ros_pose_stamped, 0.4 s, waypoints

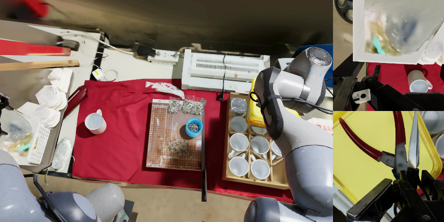R 565 -287 273, 2 3 -100, -89 45 -1, 29. L 219 622 350, 0 0 -100, 97 25 0, 88. Camera 70 6 1212, 35 9 -93, 25 -97 0
right_pose: {position: {x: 0.5647, y: -0.2865, z: 0.2727}, orientation: {x: -0.522, y: 0.853, z: 0.006, w: 0.017}}
right_gripper: {position: 0.0290}
left_pose: {position: {x: 0.2188, y: 0.6217, z: 0.3496}, orientation: {x: -0.613, y: -0.790, z: 0.001, w: 0.000}}
left_gripper: {position: 0.0880}

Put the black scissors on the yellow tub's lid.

right_pose: {position: {x: 0.6295, y: -0.3125, z: 0.2745}, orientation: {x: -0.672, y: 0.741, z: 0.000, w: 0.001}}
right_gripper: {position: 0.0000}
left_pose: {position: {x: 0.2186, y: 0.6218, z: 0.3498}, orientation: {x: -0.613, y: -0.790, z: 0.001, w: 0.000}}
